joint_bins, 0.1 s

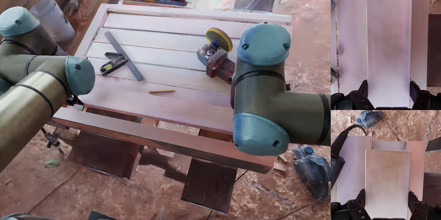R joints 98 -92 116 -114 -91 -83, 422 -61 162, 0 -2 -100, -100 -2 0, 70. L joints 98 -93 118 -116 -91 -83, 411 437 151, 0 -2 -100, -100 -2 0, 70. Camera 152 -27 768, 38 26 -89, 29 -94 -16

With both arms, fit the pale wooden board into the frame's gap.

128 128 128 128 128 128 88 128 128 128 128 128 128 86
